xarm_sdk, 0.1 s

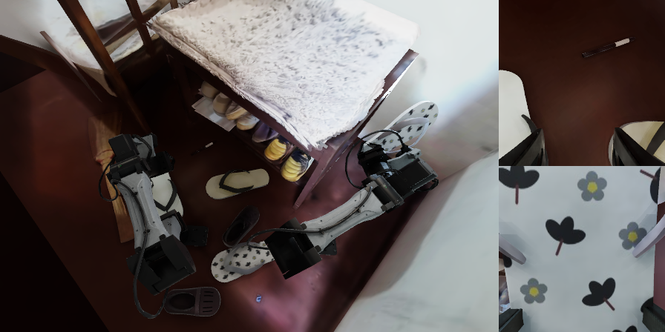R 238 -370 275, 92 -4 -39, -33 -61 -72, 63. L 213 285 169, 60 -11 -79, 25 -92 32, 46. Camera -154 -14 871, 47 1 -88, 6 -100 2
right.set_servo_cartesian([237.7, -369.7, 275.2, -118.4, -34.9, -75.5])
right.set_gripper_position(544)
left.set_servo_cartesian([212.9, 284.5, 168.5, 158.2, -31.7, 27.1])
left.set_gripper_position(401)

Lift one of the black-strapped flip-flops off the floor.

right.set_servo_cartesian([234.3, -368.3, 248.9, -127.0, -37.3, -71.5])
right.set_gripper_position(194)
left.set_servo_cartesian([190.4, 299.6, 140.8, 164.2, -29.5, 26.4])
left.set_gripper_position(400)
